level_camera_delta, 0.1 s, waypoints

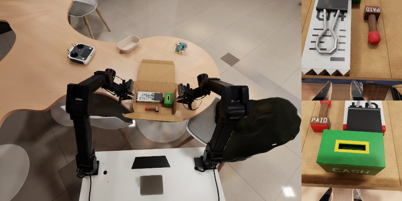R 174 820 514, -75 66 4, 8 4 100, 21. L -110 818 534, 75 66 -5, -6 -1 -100, 21. Camera 875, 0 85 53, 100 -1 0

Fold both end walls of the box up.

R500496502503499501499 L502498500501501498499
